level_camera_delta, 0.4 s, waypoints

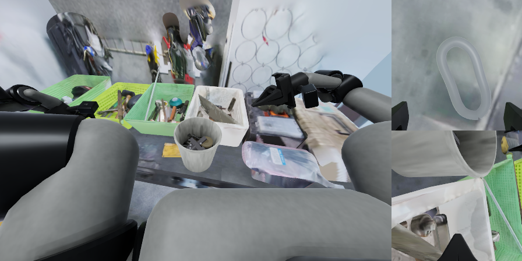R 186 221 328, -87 47 -14, -49 -83 27, 0. L -399 350 331, 34 94 6, 13 2 -99, 63. Base. Camera 424, 0 72 70, 100 0 0

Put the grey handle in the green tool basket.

R500500500500500500500 L495520494499500501502 B500500500
